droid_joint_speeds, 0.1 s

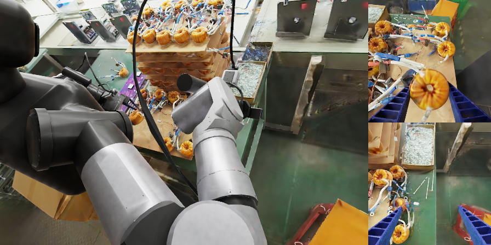R joints 46 -79 -33 -145 -53 51 -48, 292 -371 199, 58 2 -81, 3 -100 0, 103. L joints -22 72 -46 -142 71 40 113, 191 35 167, 3 -75 -66, -100 -7 4, 62. Camera -40 -526 746, 36 47 -81, 39 -86 -33

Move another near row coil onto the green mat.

[0.00, 0.00, 0.00, 0.00, 0.00, 0.00, 0.00, 0.00, 0.96, 0.94, 0.88, 0.53, 1.05, -0.64, 0.57, 0.80]
